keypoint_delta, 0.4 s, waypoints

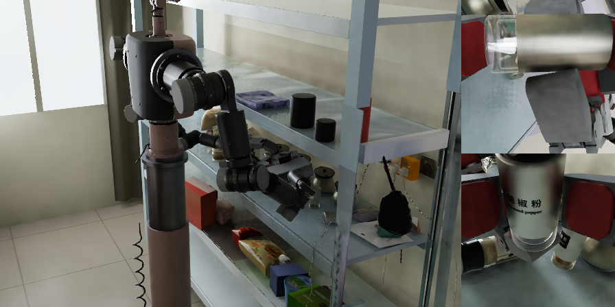R 174 726 1940, -15 12 98, 96 -22 17, 14. L 183 731 1927, 80 3 -60, -24 -90 -37, 67. Base. Camera 869, 0 34 94, 100 0 0

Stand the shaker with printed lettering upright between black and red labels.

R499501506513496501486502497 L501499501513548519488454481
